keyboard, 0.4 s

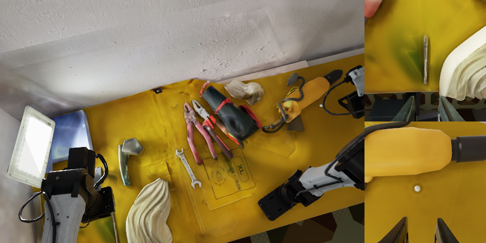R 504 834 360, -19 89 43, 88 -4 47, 25. L -216 827 29, 5 98 -18, 97 0 26, 23. Camera 950, 0 94 33, 100 0 0

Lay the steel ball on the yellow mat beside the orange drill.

esc
